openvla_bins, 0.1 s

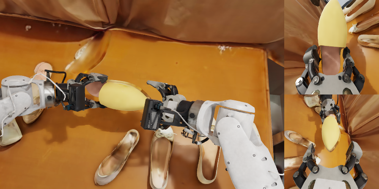R 9 18 705, -80 -20 56, 19 -98 -7, 107. L -113 -11 784, 95 -6 30, -3 96 26, 76. Camera 911, 0 -38 -92

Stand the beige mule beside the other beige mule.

136 130 123 128 128 128 230 126 129 130 124 126 124 74
